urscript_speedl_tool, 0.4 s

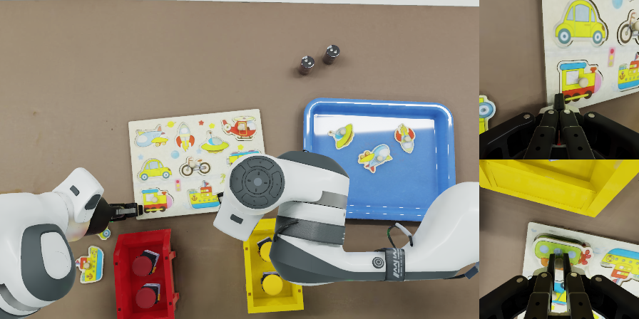R 25 832 47, 1 100 1, -95 1 -31, 12. L -218 847 6, 45 89 7, 89 -45 9, 1. Camera 867, 1 99 14, 100 -1 0

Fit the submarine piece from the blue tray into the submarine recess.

speedl(in_tool([0.004, -0.001, 0.018, -0.02, 0.01, 0.01]), a=5) # right
rq_move(255) # right
speedl(in_tool([0.000, 0.000, 0.000, 0.00, 0.00, 0.00]), a=5) # left
rq_move(254) # left
